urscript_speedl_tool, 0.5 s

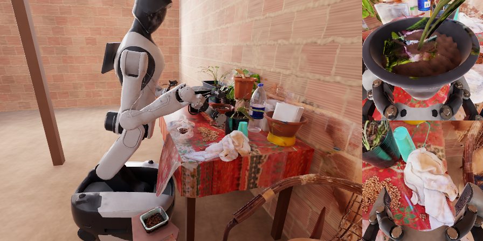R 222 367 1026, 80 59 9, 14 -3 -99, 120. L 6 382 1580, 87 10 -47, -48 1 -88, 100. Camera 549, 0 34 94, 100 0 0

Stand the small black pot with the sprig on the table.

speedl(in_tool([0.000, 0.000, 0.000, 0.00, 0.00, 0.00]), a=5) # right
rq_move(0) # right
speedl(in_tool([-0.172, 0.000, 0.017, 0.00, 0.00, 0.00]), a=5) # left
rq_move(106) # left
